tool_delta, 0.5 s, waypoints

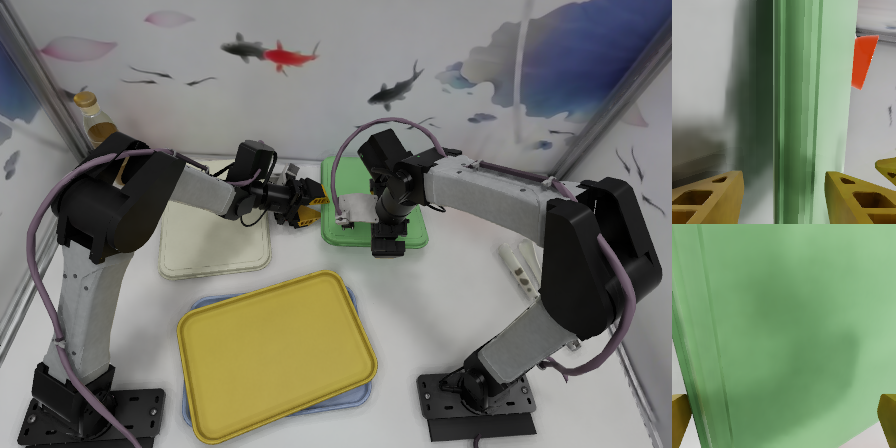R 143 622 442, -3 95 32, -4 -32 95, 94. L 22 668 510, 89 43 17, 39 -90 22, 40. Camera 707, 7 82 57, 100 -9 0

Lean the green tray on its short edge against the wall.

R500508499500500500499 L504505513500502500499
